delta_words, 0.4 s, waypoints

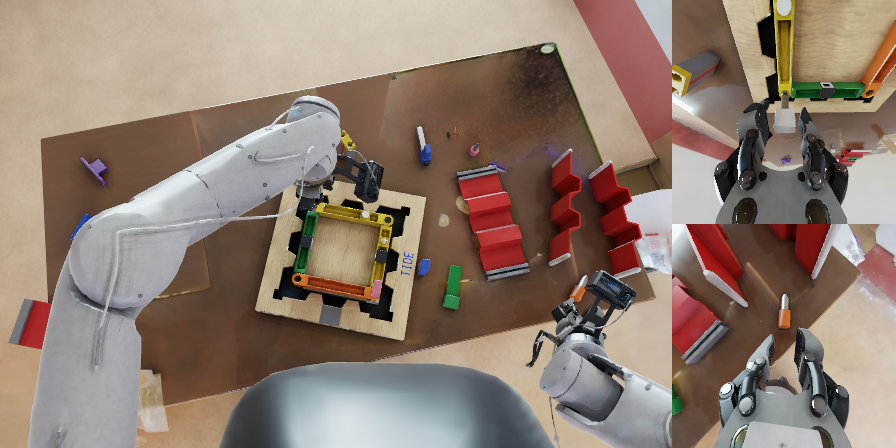R 467 958 112, 39 71 58, 83 1 -56, 28. L -43 892 316, -1 100 -1, -20 -1 -98, 38. Camera 1005, 0 96 28, 100 0 0

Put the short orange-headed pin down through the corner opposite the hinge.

R right 14 down 27 away 23 cw 1 open 6 L tipaway 0 open 1
